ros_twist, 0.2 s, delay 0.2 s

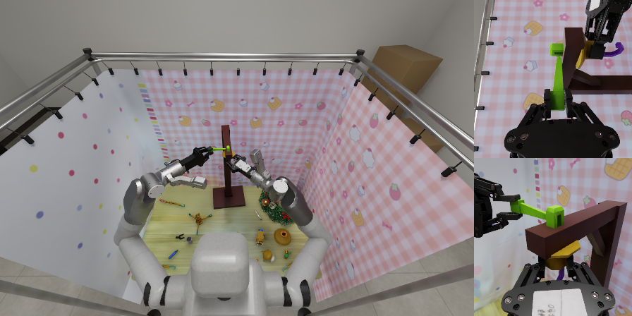R 466 0 563, 61 78 12, 79 -62 0, 26. L 452 83 619, 67 -74 0, -1 -2 -100, 17. Camera -113 -31 1173, 69 0 -72, 0 -100 1

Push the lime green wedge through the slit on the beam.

right_twist: {linear: {x: 0.000, y: -0.001, z: 0.004}, angular: {x: 0.00, y: 0.00, z: 0.00}}
right_gripper: {position: 0.014}
left_twist: {linear: {x: 0.005, y: -0.021, z: 0.000}, angular: {x: 0.00, y: 0.00, z: 0.00}}
left_gripper: {position: 0.003}
